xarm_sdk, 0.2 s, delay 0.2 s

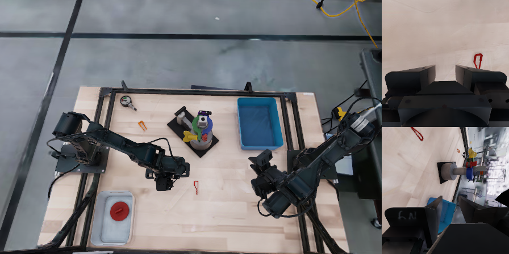R -45 -204 186, 63 53 -57, 48 32 82, 31. L -71 92 51, -6 -35 -94, 0 -94 35, 27. Camera -297 23 1031, 42 1 -91, 3 -100 1
right.set_servo_cartesian([-44.7, -204.2, 186.1, 125.1, -2.9, 128.0])
right.set_gripper_position(334)
left.set_servo_cartesian([-71.0, 91.6, 50.8, 159.7, 3.3, -1.2])
left.set_gripper_position(292)

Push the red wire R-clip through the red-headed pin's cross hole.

right.set_servo_cartesian([-44.7, -204.4, 186.0, 125.4, 10.3, 137.3])
right.set_gripper_position(337)
left.set_servo_cartesian([-66.2, 112.2, 51.4, 154.4, 4.3, -1.4])
left.set_gripper_position(286)
